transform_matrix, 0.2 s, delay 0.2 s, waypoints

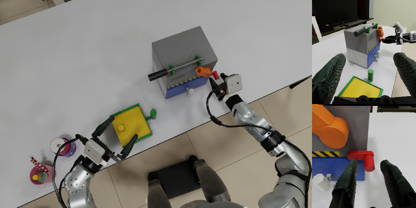R 412 -230 120, 95 4 -31, 4 -100 0, 34. L 320 131 238, 56 -83 -6, -83 -56 -1, 74. Camera 175 81 869, 28 -10 -96, -33 -94 0
right matrix: 0.314 0.040 0.949 0.412 0.013 -0.999 0.037 -0.230 0.949 0.001 -0.314 0.120; gripper: 0.034
left matrix: 0.022 -0.828 0.560 0.320 -0.058 -0.561 -0.826 0.131 0.998 -0.014 -0.061 0.238; gripper: 0.074

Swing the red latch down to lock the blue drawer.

right matrix: 0.304 0.052 0.951 0.413 0.019 -0.999 0.049 -0.228 0.953 0.003 -0.304 0.124
left matrix: 0.031 -0.824 0.565 0.320 -0.075 -0.566 -0.821 0.131 0.997 -0.017 -0.079 0.236
